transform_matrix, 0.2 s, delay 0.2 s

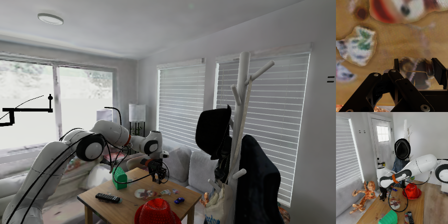R 687 33 39, 1 0 -100, -17 99 0, 51. Camera -38 -744 647, 72 69 -12, 69 -72 3
matrix: -0.986 -0.169 0.010 0.687 -0.169 0.986 -0.001 0.033 -0.010 -0.002 -1.000 0.039; gripper: 0.051

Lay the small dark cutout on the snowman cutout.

matrix: -0.986 -0.165 -0.003 0.684 -0.165 0.986 -0.001 0.031 0.004 -0.001 -1.000 0.051; gripper: 0.048
